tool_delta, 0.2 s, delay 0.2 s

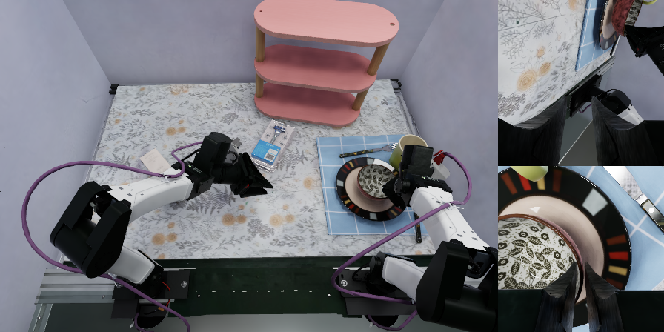R 409 794 368, 38 83 41, 55 16 -82, 8. L 32 731 366, 80 56 23, 53 -83 16, 26. Camera 852, -2 86 51, 100 2 0

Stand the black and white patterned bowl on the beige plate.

R500501507501503501492 L500500500500500500499
